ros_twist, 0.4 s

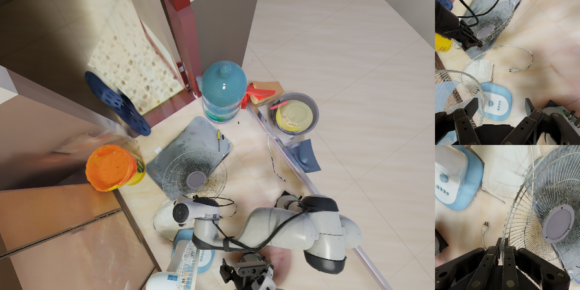R 488 77 225, -17 2 -99, 82 -55 -15, 9. L 241 143 387, 32 1 -95, -81 -51 -28, 87. Camera 528 -131 1191, 10 -14 -99, -81 -59 0

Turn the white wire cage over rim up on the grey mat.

right_twist: {linear: {x: -0.028, y: -0.052, z: -0.108}, angular: {x: -0.14, y: -0.31, z: 0.37}}
right_gripper: {position: 0.000}
left_twist: {linear: {x: 0.000, y: 0.000, z: 0.000}, angular: {x: 0.00, y: 0.00, z: 0.00}}
left_gripper: {position: 0.087}
